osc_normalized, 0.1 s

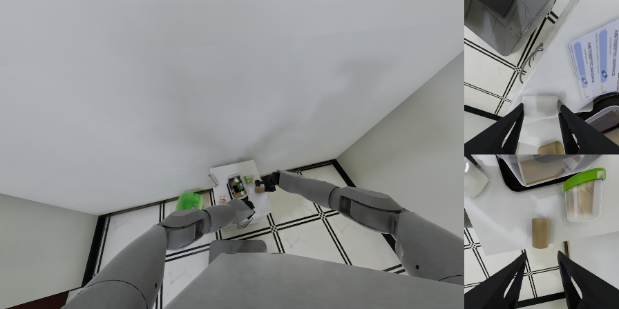R 508 -185 91, 6 20 -98, 100 6 7, 52. L 352 -47 13, 6 -6 -100, 71 71 0, 54. Base. Camera 160 58 1074, 54 -1 -84, 0 -100 0

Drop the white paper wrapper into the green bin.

[0.000, 0.000, 0.000, 0.000, 0.000, 0.000, -0.20, 0.000, 0.000, 0.000, 0.000, 0.000, 0.000, -0.03, 0.000, 0.000, 0.000]
